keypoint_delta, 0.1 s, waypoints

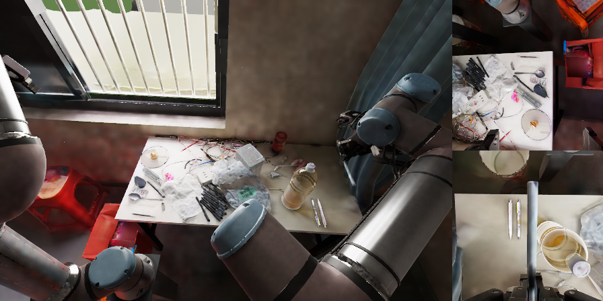R 438 538 431, 1 99 14, -100 0 6, 9. L -590 371 510, 34 94 4, -94 34 5, 88. Camera 938, 2 77 64, 100 -3 0

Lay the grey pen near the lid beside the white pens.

R503500491491500501509501499 L501500500496501500504498499
